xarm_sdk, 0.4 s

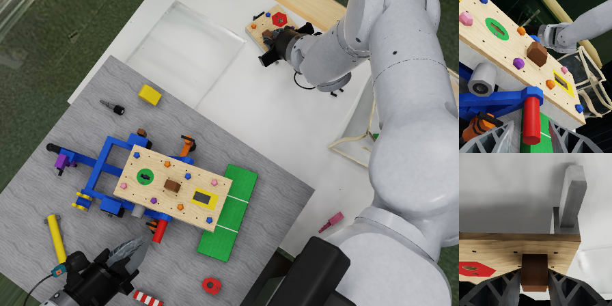R 370 -502 37, 67 -23 -71, 31 95 -1, 16. L 289 52 250, -12 -93 -35, -68 -18 71, 26. Camera 124 22 1240, 13 -19 -97, -83 -56 0
right.set_servo_cartesian([370.2, -501.6, 37.4, -179.5, 45.1, 162.0])
right.set_gripper_position(172)
left.set_servo_cartesian([288.5, 52.1, 249.7, 116.4, -37.5, -24.3])
left.set_gripper_position(277)

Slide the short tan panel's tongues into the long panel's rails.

right.set_servo_cartesian([370.0, -501.4, 37.5, -180.1, 45.1, 161.6])
right.set_gripper_position(0)
left.set_servo_cartesian([288.4, 52.2, 249.6, 116.4, -37.5, -24.3])
left.set_gripper_position(283)
